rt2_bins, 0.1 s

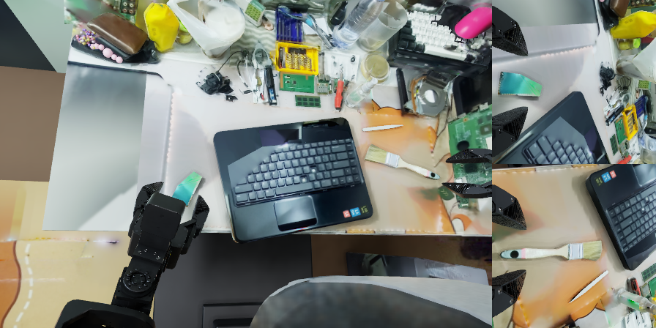R 301 -408 67, 16 49 -86, 95 -32 0, 56. L 232 215 68, 70 -22 -68, -30 -95 0, 70. Camera 141 212 707, 23 -19 -95, 1 -98 20

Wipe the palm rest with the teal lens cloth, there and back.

0 128 126 134 128 128 128 84 127 128 127 128 128 128 61
